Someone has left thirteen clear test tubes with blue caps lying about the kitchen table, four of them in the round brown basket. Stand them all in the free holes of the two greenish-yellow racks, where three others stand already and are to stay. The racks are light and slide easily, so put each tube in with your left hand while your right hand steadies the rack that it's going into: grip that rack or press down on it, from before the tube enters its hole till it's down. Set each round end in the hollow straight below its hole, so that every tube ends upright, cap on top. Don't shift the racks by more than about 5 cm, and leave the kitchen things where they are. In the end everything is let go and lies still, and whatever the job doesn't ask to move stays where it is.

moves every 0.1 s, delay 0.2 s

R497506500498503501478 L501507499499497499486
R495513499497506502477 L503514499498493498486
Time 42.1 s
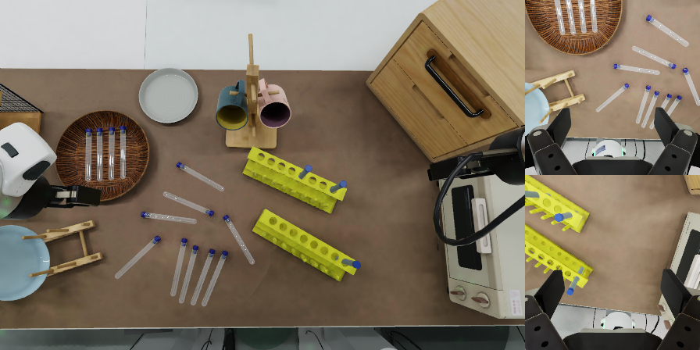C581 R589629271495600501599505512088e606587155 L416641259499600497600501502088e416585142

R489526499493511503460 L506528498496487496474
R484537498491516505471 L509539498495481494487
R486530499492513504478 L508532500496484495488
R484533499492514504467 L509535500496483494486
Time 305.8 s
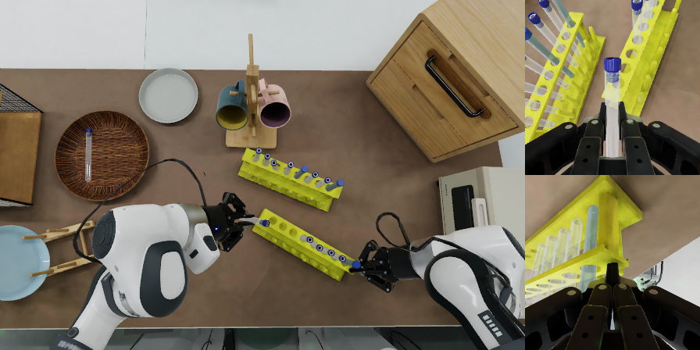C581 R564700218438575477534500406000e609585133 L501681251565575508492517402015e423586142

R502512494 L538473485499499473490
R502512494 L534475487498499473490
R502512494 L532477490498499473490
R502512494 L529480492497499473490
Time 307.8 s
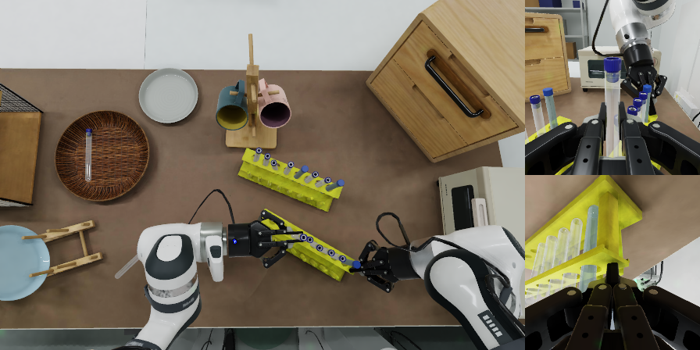C581 R564700218438575477534500406000e609585133 L528675242600508505505498400015e425589157

R502512494 L501491507503498496490
R502512494 L500493506502498497490
R502512494 L500495505
R502512494 L500497504
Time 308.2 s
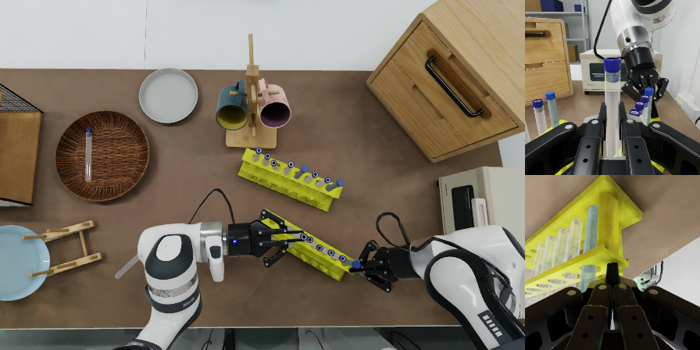C581 R564700218438575477534500406000e609585133 L529673243600505506506500400015e425589157

R502512494 L500499502
R502512494
R502512494
R502512494
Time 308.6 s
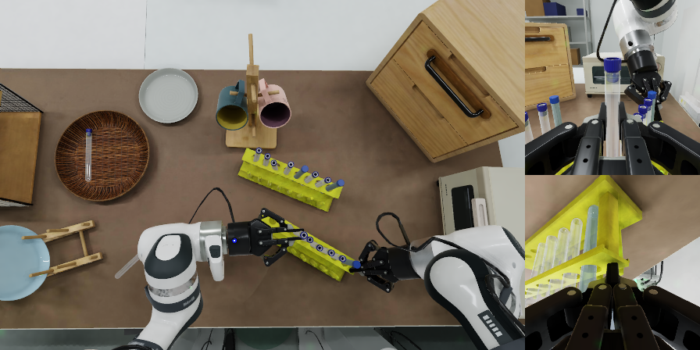C581 R564700218438575477534500406000e609585133 L528672243600504507507501400015e425589158

R502512494
R502512494
R502512494
R502512494 L501502500
R502512494 L501505500
R502512494 L501508500
R502512494 L501510501
R502512494 L502511501
R502512494 L502511501
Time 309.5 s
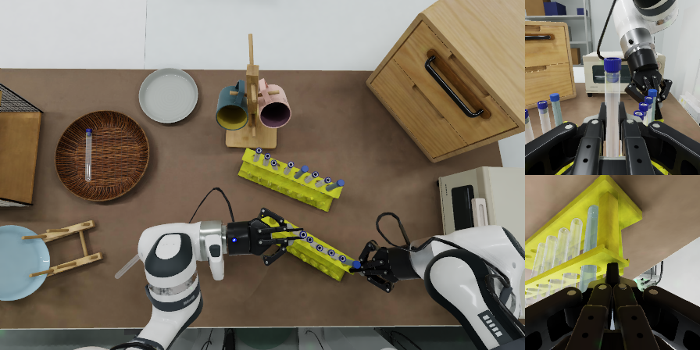C581 R564700218438575477534500406000e609585133 L528674244600505507507501400015e426590159

R502512494 L502512501
R502512494 L502512501
R502512494 L502515501
R502512494 L502518502
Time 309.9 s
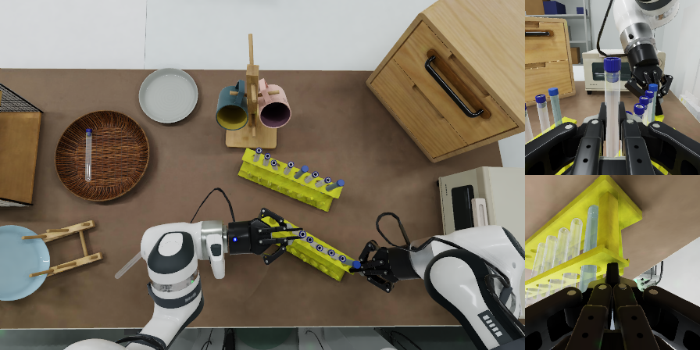C581 R564700218438575477534500406000e609585133 L529677244600504507507500400015e426591161

R502512494 L502520502
R502512494 L502521502
R502512494 L502521501500501500490
R502512494 L502521501
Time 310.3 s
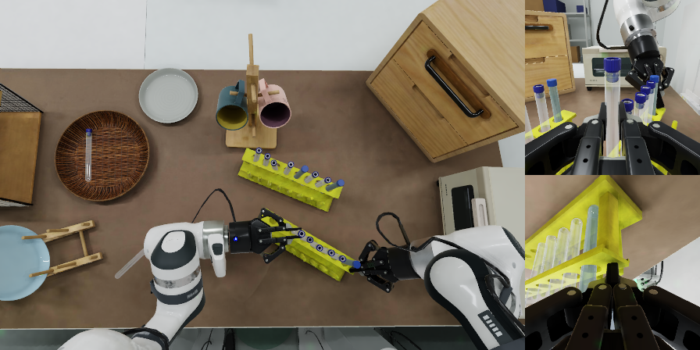C581 R564700218438575477534500406000e609585133 L529683244600505507507501400015e427592165

R502512494 L501522501
R502512494 L501522501
R502512494 L501516501
R502512494 L501514500
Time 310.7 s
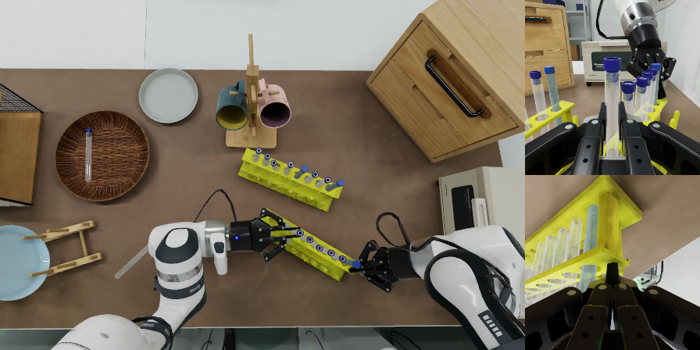C581 R564700218438575477534500406000e609585133 L529689244600505507507500400015e427595169

R503512494 L500512500
R503512494 L500511499
R503512494 L499511499
R503512494 L499511498500500501490
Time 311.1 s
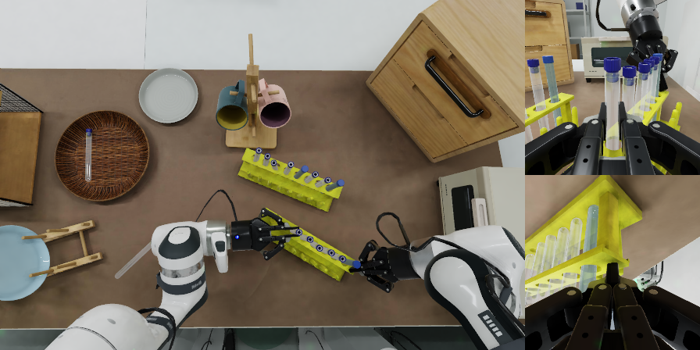C581 R564700218438575477534500406000e609585133 L529693244600504507507500400015e428597173

R503512494 L499510498e505502501
R503512494 L499509497500500502490e506501500
R503512494 L499509497
R503512494 L500507497
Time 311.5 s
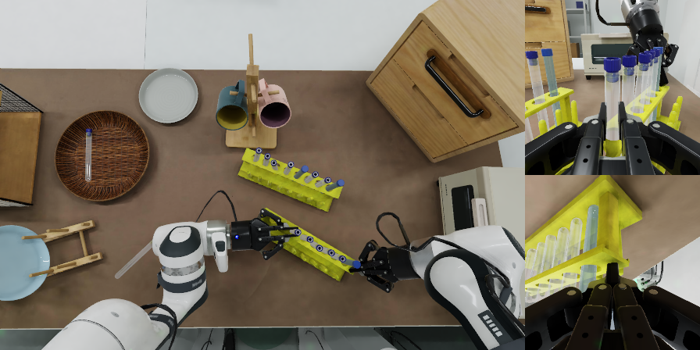C581 R564700218438575477534500406000e609585133 L528695244600505507507500400015e428597174

R503512494 L500507497
R503512494 L500507497
R503512494 L500507497
R503512494 L500507497
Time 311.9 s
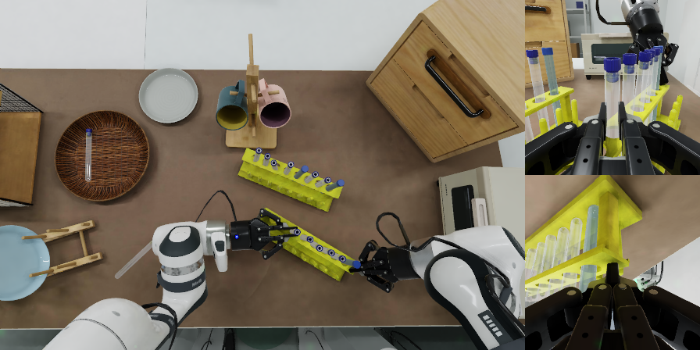C581 R564700218438575477534500406000e609585133 L528695244600504507507500400015e429598174

R503512494 L500507497
R503512494 L500507497
R503512494 L500507497
R503512494 L500507497
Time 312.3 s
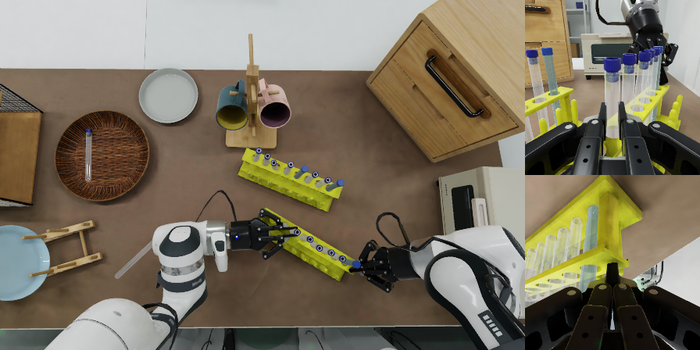C581 R564700218438575477534500406000e609585133 L528695244600504507507500400015e429598174

R503512494 L500507497
R503512494 L500507497
R503512494 L500507497
R503512494 L500507497
R503512494 L499505497
R503512494 L499503496
R503512494 L499503496
R503512494 L499502496
R503512494 L499502496500500503514
R503512494 L499502496500500503508
R503512494 L496499496500500503508
R503512494 L492495497
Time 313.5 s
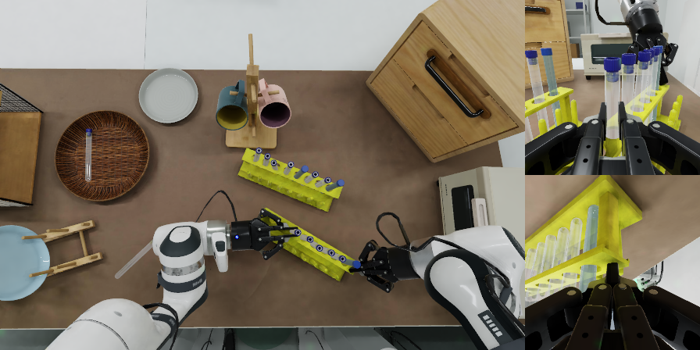C581 R564700218438575477534500406000e609585133 L529696244600505507507501400025e429598174

R503512494 L487488498
R503512494 L483482498
R503512494 L480480497
R503512494 L478479495
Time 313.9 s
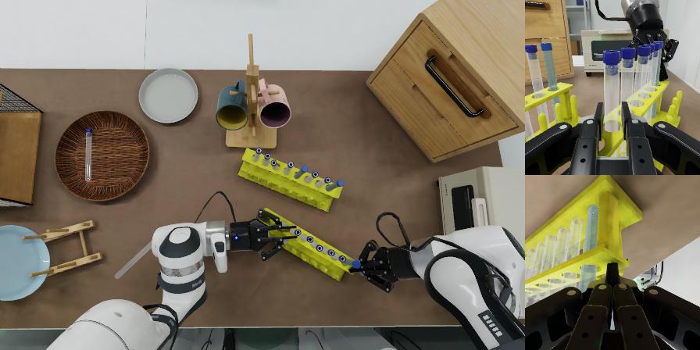C581 R564700218438575477534500406000e609585133 L527697244600506508508501400023e429597173

R503512494 L469478496
R503512494 L461477497
R503512494 L452477498496502501500
R503512494 L447479499494502502500
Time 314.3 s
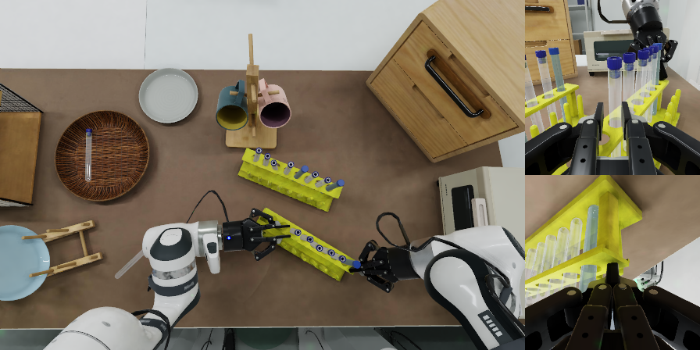C581 R564700218438575477534500406000e609585133 L521694245599508508508503400023e427595170

R503512494 L455481497493501502500
R503512494 L456484497490501506500
R503512494 L456487496488501510500
R503512494 L461488495489501511500
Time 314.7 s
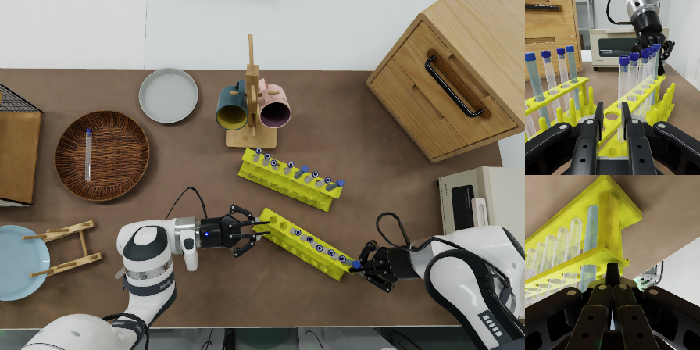C581 R564700218438575477534500406000e609585133 L507692247599512508509499400023e423592166

R503512494 L457491498488500514500
R503512494 L454494499487499516500
R503512494 L460495498488499515500
R503512494 L457497499488498516500
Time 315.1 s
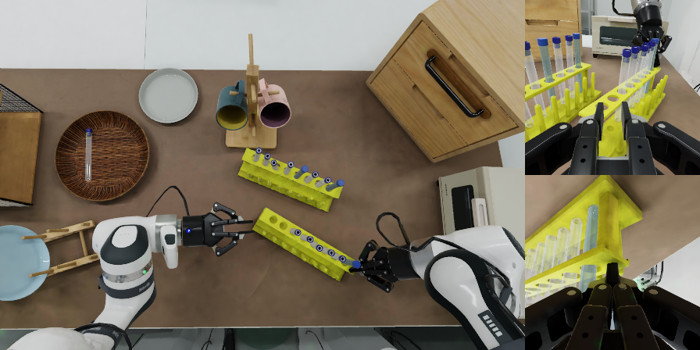C581 R564700218438575477534500406000e609585133 L496691247597524506508490401023e420590160

R503512494 L454499499488498518500
R503512494 L459500499489499516500
R503512494 L456500500489498516500
R503512494 L454501502489498518500
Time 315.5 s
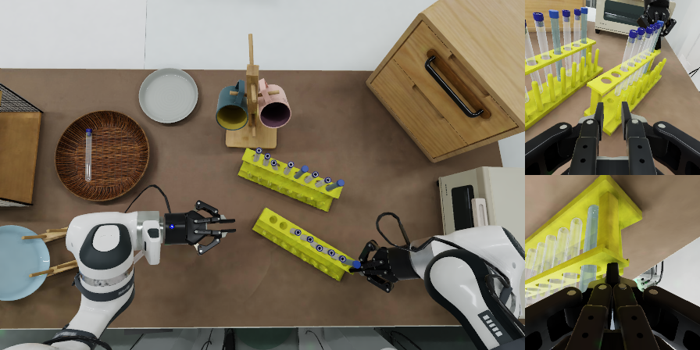C581 R564700218438575477534500406000e609585133 L484693248592539503512481402023e418588155

R503512494 L460501503490498516500
R503512494 L458500503490498517505
R503512494 L455502503490498518505
R503512494 L460502502491498516505
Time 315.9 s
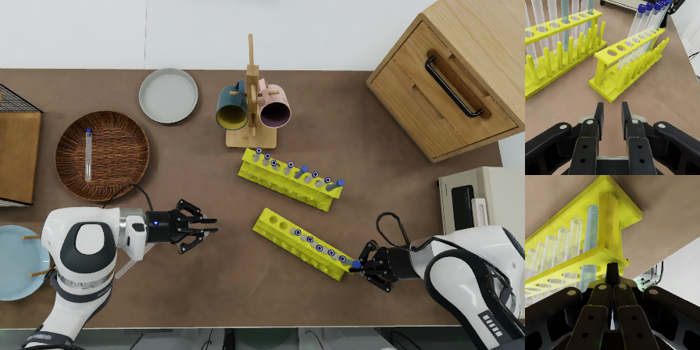C581 R564700218438575477534500406000e609585133 L473695248585552500516475404023e416587152

R503512494 L456502503491497518500
R503512494 L453504502491497520500
R503512494 L461502501492497517500
R503512494 L458501500492497518500
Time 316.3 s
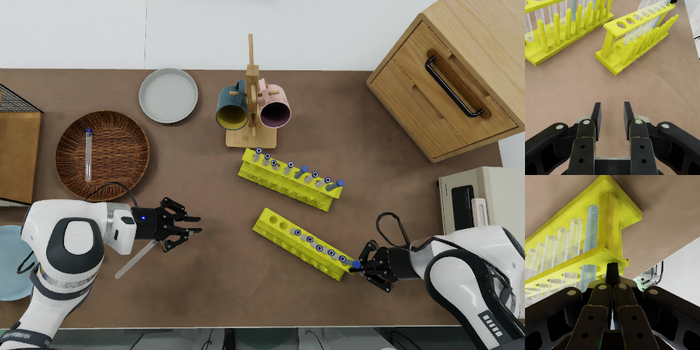C581 R564700218438575477534500406000e609585133 L461698248575566496521470407028e415587151

R503512494 L455503499491497521500
R503512494 L464501500493497517500
R503512494 L462501500493496518506
R503512494 L459503498493496520506
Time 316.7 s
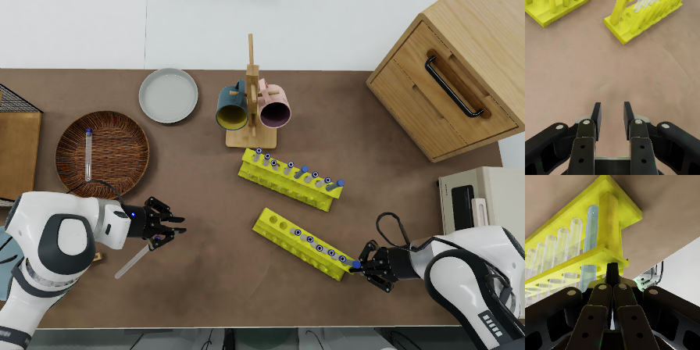C581 R564700218438575477534500406000e609585133 L450700248563577491527468409028e415587151

R503512494 L454505496492496524506
R503512494 L453504495493495526500
R503512494 L455503495493494527500
R503512494 L457502494494494527500
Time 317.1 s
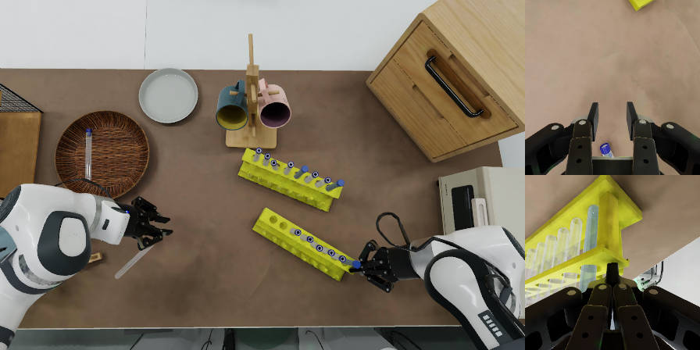C581 R564700218438575477534500406000e609585133 L439703246547587486535467412034e415587150

R503512494 L461501493494493527500
R503512494 L464501493495493527500
R503512494 L467500493495493527500
R503512494 L470500493496493528500
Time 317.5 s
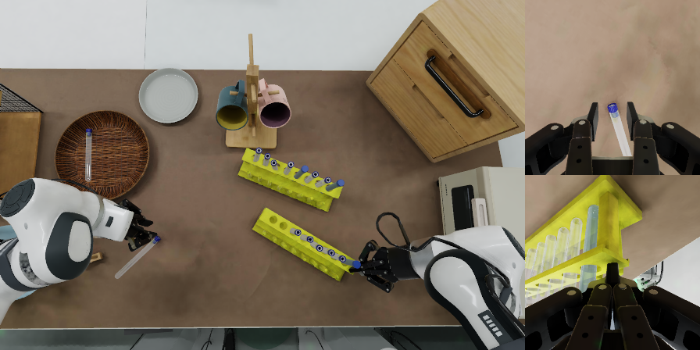C581 R564700218438575477534500406000e609585133 L428706244525595481546472416034e415586150

R503512494 L472499493496492528500
R503512494 L476498494497492526500
R503512494 L482497495498493520500
R503512494 L483497494497493519500
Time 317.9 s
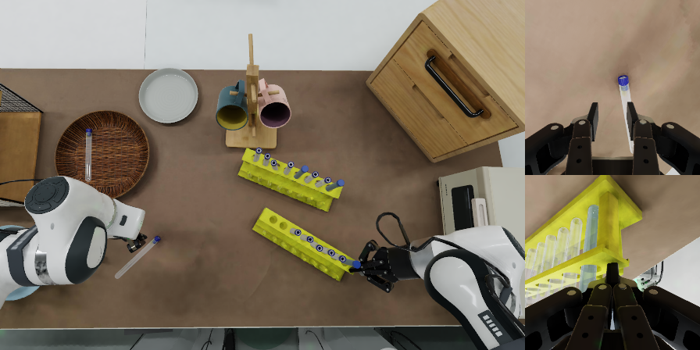C581 R564700218438575477534500406000e609585133 L421708242501598479557482420034e416586150

R503512494 L483497492496493519500
R503512494 L483497492496493518500
R503512494 L485497493496493518500
R503512494 L485496495497493518500
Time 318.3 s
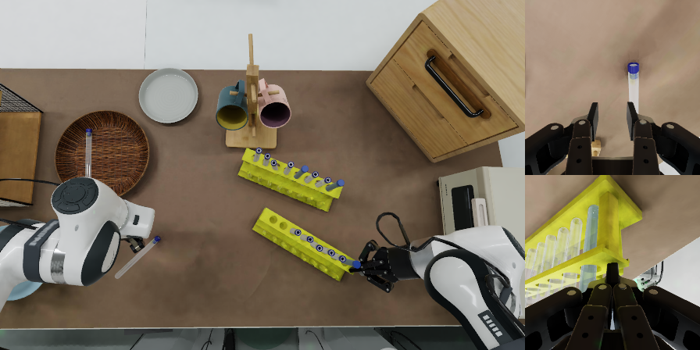C581 R564700218438575477534500406000e609585133 L418708240487596477563490423034e417587150

R503512494 L487495497497494514500
R503512494 L489495499498495511500
R503512494 L489494499498496509500
R503512494 L489493499498497507500
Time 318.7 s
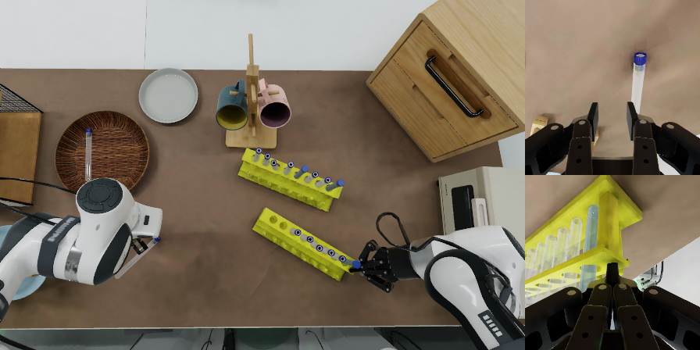C581 R564700218438575477534500406000e609585133 L416709239477594474567496426034e418587151

R503512494 L491493500498498506500
R503512494 L492492501499498505500
R503512494 L493492501499498505500
R503512494 L493492501499498505500
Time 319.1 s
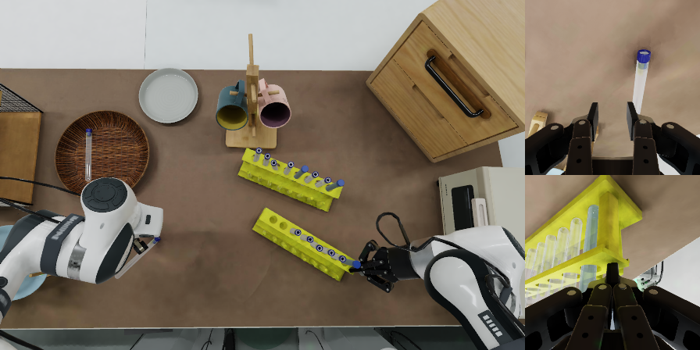C581 R564700218438575477534500406000e609585133 L415709238476593474568497427034e418587152

R503512494 L493492501499499505500
R503512494 L495493501499499504500
R503512494 L496496501
R503512494 L497499500
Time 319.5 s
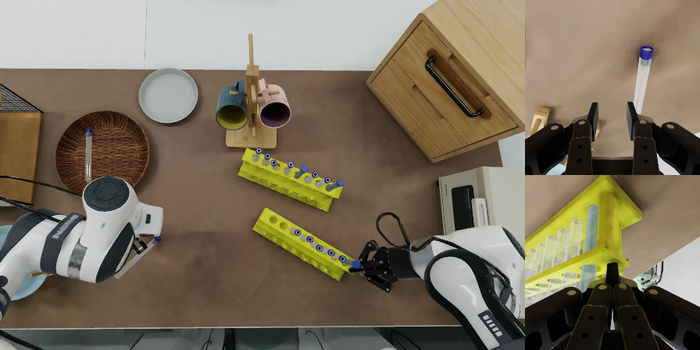C581 R564700218438575477534500406000e609585133 L414708238473592473569499427034e418587152

R503512494 L497501500
R503512494 L498501500
R503512494
R503512494
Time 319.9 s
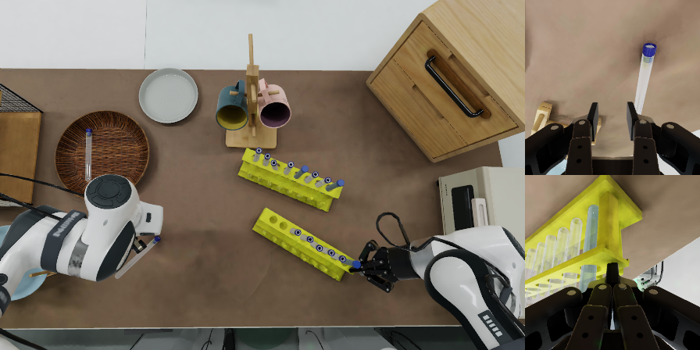C581 R564700218438575477534500406000e609585133 L413708239472592472569500428034e418587153

R503512494
R503512494
R503512494
R503512494
R503512494
R503512494 L508505492
R503512494 L515509485
R503512494 L521513480
R503512494 L523515477
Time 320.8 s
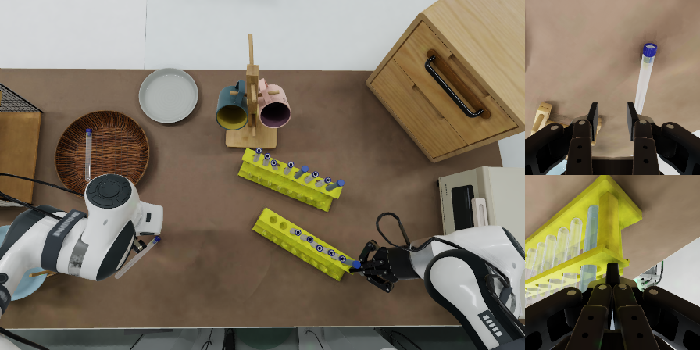C581 R564700218438575477534500406000e609585133 L414708238471592472569500428034e418587153

R503512494 L522513480
R503512494 L519510483502499498500
R503512494 L514513489503499497500
R503512494 L510516492503498497500
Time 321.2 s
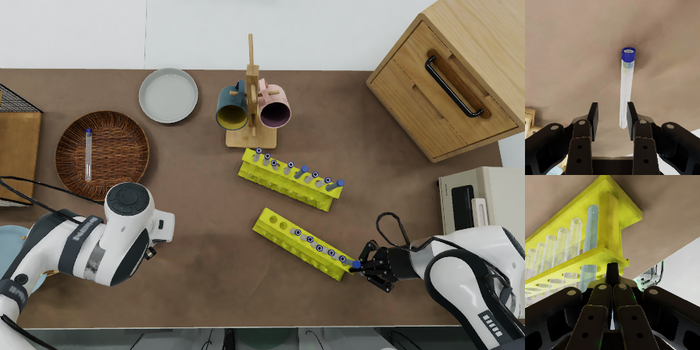C581 R564700218438575477534500406000e609585133 L419712233469590470568499427034e419587153

R503512494 L507519494503498497500
R503512494 L506522496503498497500
R503512494 L506525497503499497500
R503512494 L506526498503499498500
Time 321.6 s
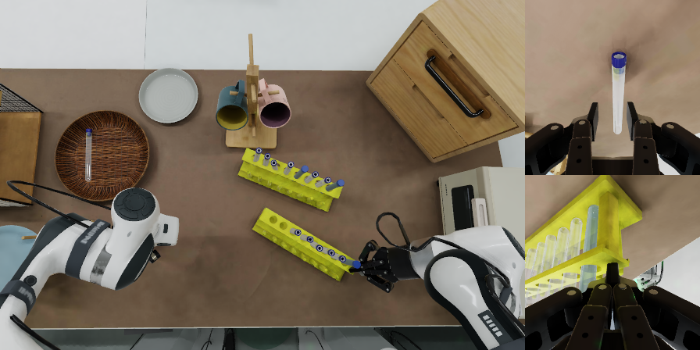C581 R564700218438575477534500406000e609585133 L420715231470591471568499427034e419587153

R503512494 L505525499502499498500
R503512494 L504523500502499498500
R503512494 L503519500502499499500
R503512494 L503516501503499499500
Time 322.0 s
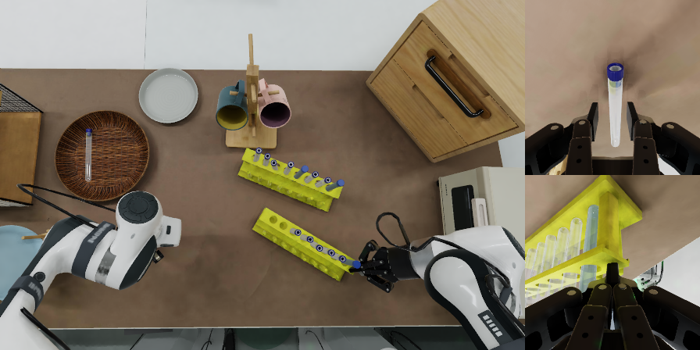C581 R564700218438575477534500406000e609585133 L421720231471591470569498427034e419588155

R503512494 L502513501503499499500
R503512494 L501511501503499499500
R503512494 L501508500503499499466
R503512494 L500507500503499500466
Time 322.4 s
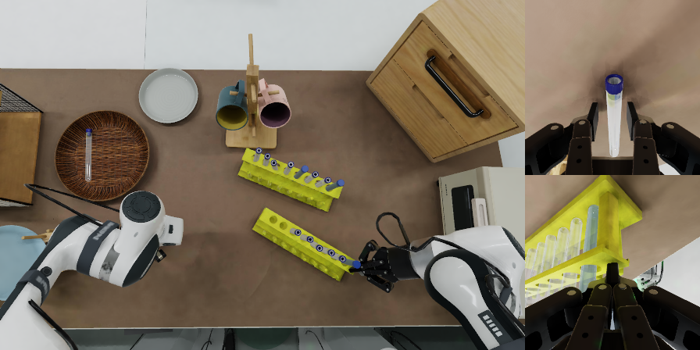C581 R564700218438575477534500406000e609585133 L421723231472591470569498428034e419589158

R503512494 L501506500503500499468
R503512494 L501507499502500499486
R503512494 L503496500502500499486
R503512494 L506485501502500499486
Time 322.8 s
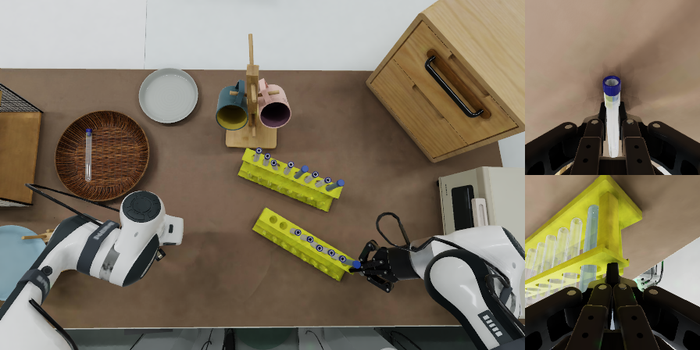C581 R564700218438575477534500406000e609585133 L421723231471591471569498428015e420589157

R503512494 L515471503503500498490
R503512494 L523457505502500497490
R503512494 L536447505502503491490
R503512494 L544441505501505486490
R503512494 L552442504501509481490
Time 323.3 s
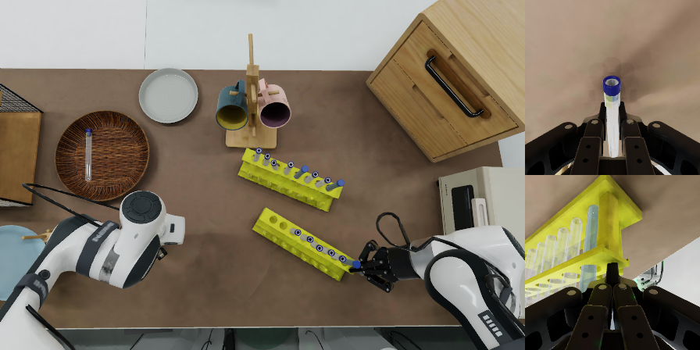C581 R564700218438575477534500406000e609585133 L426717234473593474569499428015e420588154

R503512494 L555445503501511477490
R503512494 L558450503501512476490
R503512494 L559453503501512475490
R503512494 L556459503501512477490
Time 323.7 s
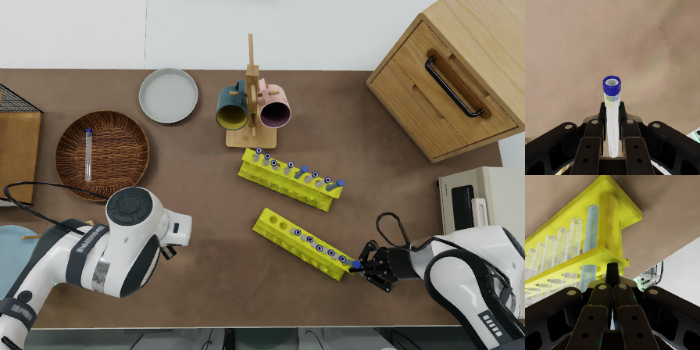C581 R564700218438575477534500406000e609585133 L441703237490597479562489422015e420586146

R503512494 L553463502501511479490
R503512494 L546468501500510481490
R503512494 L546470501500510482490
R503512494 L546471502501510482490
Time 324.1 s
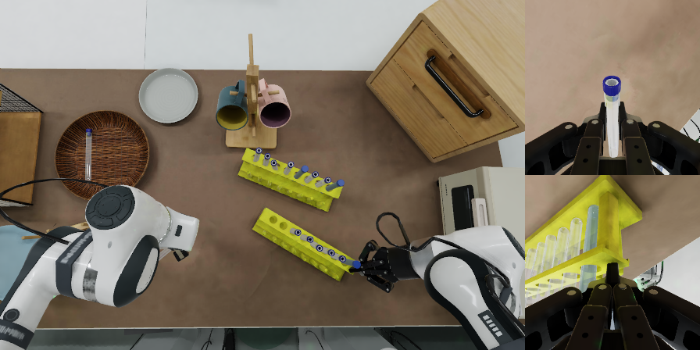C581 R564700218438575477534500406000e609585133 L456693240509598482551480416015e420585143

R503512494 L545472502501510483490
R503512494 L546472502502510482490
R503512494 L548472503502511481490
R503512494 L544474503502510482490
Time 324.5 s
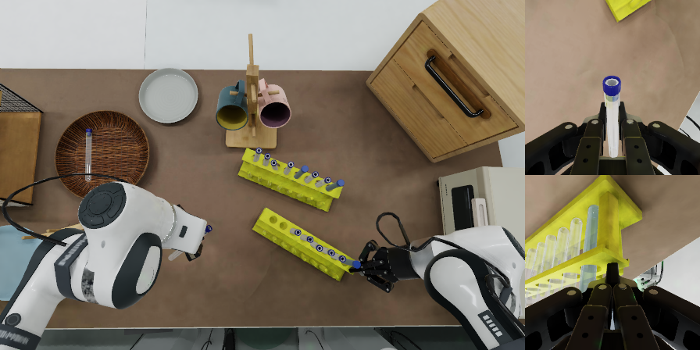C581 R564700218438575477534500406000e609585133 L468687241523596483541475412015e420585142

R503512494 L545475504503510482490
R503512494 L547475506503511481490
R503512494 L541479506503509483490
R503512494 L543480507503510482490
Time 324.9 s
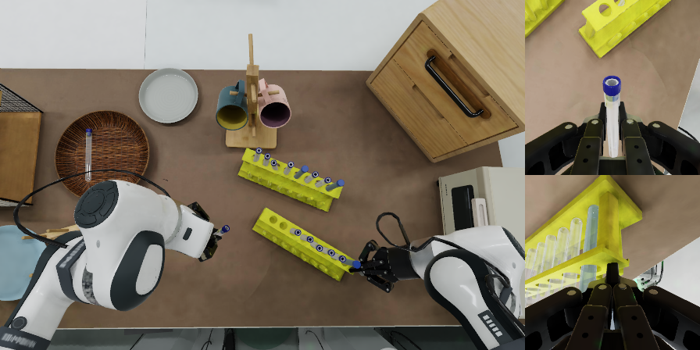C581 R564700218438575477534500406000e609585133 L480681242538591484529472408015e420586143

R503512494 L546480508504511480490
R503512494 L537483508504509484490
R503512494 L539483509505510482490
R503512494 L541482510506511480490
